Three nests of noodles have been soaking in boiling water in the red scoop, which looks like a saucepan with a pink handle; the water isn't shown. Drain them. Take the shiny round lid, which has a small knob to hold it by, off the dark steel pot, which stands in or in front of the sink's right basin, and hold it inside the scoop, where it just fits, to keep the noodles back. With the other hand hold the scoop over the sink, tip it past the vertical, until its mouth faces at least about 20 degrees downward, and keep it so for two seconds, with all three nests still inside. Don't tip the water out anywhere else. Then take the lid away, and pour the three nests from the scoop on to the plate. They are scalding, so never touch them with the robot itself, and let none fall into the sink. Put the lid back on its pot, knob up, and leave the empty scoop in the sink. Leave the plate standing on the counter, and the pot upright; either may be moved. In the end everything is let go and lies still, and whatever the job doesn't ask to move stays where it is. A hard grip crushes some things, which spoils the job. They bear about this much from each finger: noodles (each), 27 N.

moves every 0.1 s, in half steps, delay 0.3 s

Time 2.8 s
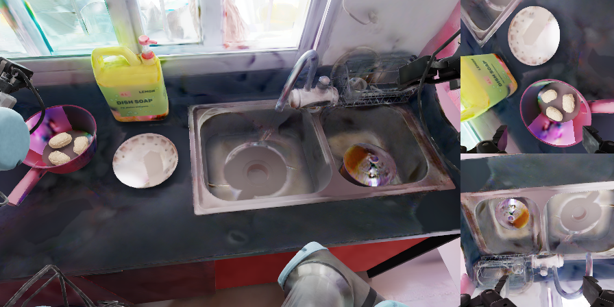C557 R590592351501587549400503497088 L395627359502590543463541416087

L439628479490396447500
L442624474492398447500
L444620466492400449500
L447614461492402449500
L452608457492406451500
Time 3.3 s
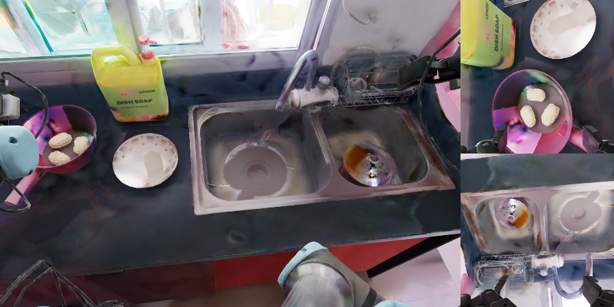C557 R590592351501587549400503497088 L386647358505591541524538411087

L456602454491410453500
L461594453492416458500
L466584454492422460500
L470576455493428464500
L474566458495436466500
